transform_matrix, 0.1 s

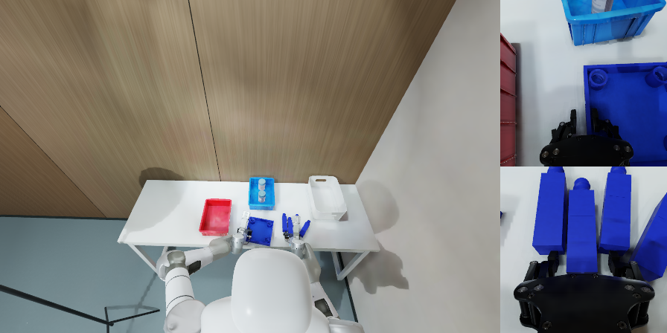R 566 -182 18, 70 -2 -71, -2 -100 1, 56. L 580 99 25, 70 -11 -71, -16 -99 0, 25. Camera -64 29 1269, 69 4 -72, 5 -100 -1
right matrix: 0.711 -0.024 0.703 0.566 -0.012 -1.000 -0.022 -0.182 0.703 0.007 -0.711 0.018; gripper: 0.056
left matrix: 0.697 -0.163 0.698 0.580 -0.117 -0.987 -0.114 0.099 0.707 -0.002 -0.707 0.025; gripper: 0.025

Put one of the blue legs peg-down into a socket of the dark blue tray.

right matrix: 0.709 -0.022 0.704 0.570 -0.012 -1.000 -0.019 -0.179 0.705 0.004 -0.710 0.019
left matrix: 0.697 -0.164 0.698 0.580 -0.117 -0.987 -0.114 0.097 0.708 -0.003 -0.707 0.023; gripper: 0.020
